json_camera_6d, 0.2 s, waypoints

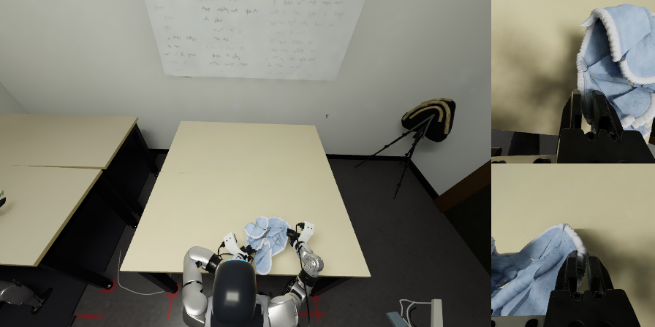R 218 328 949, -16 -25 96, 90 37 24, 9. L 16 389 891, 31 2 95, 75 -62 -23, 11. Camera 1018, 3 -67 -74
{"right": {"position": [0.218, 0.328, 0.949], "rotation": [0.413, -0.896, -0.165, 0.897, 0.368, 0.245], "gripper": 0.009}, "left": {"position": [0.016, 0.389, 0.891], "rotation": [-0.590, -0.780, 0.206, 0.746, -0.625, -0.231], "gripper": 0.011}}

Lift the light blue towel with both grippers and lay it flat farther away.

{"right": {"position": [0.215, 0.328, 0.949], "rotation": [0.408, -0.898, -0.163, 0.897, 0.362, 0.251], "gripper": 0.000}, "left": {"position": [0.018, 0.380, 0.888], "rotation": [-0.606, -0.770, 0.198, 0.728, -0.637, -0.252], "gripper": 0.000}}
